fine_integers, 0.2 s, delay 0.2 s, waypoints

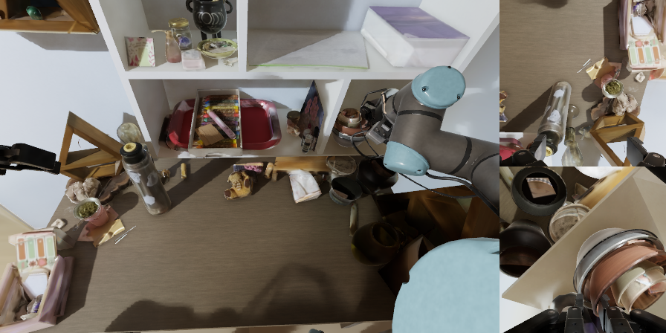R 624 -419 302, 60 -18 -78, 61 73 30, 20. L 374 369 423, 45 0 -89, 0 100 1, 87. Camera 81 -3 765, 64 -5 -76, -5 -100 3
62403,-41864,30233,9597,22795,924,2012,37395,36887,42255,39,26725,78,8746

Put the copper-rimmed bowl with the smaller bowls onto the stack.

58727,-41116,33860,9552,22832,788,2123,37396,36886,42258,39,26724,78,8756
